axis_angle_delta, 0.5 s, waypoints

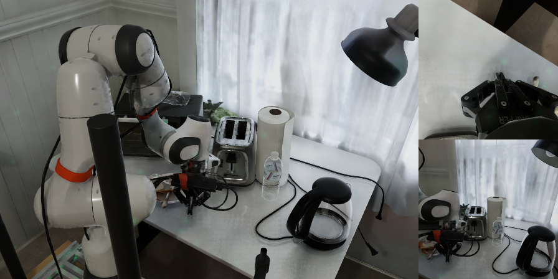R 381 11 22, -18 1 -98, -39 92 8, 7. Camera -408 -518 923, 73 42 -54, 50 -87 0

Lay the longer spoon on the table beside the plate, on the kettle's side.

position: 0.2 -0.1 -0.4; rotation: -0.41 -0.56 0.72 0.6; gripper: 0.0
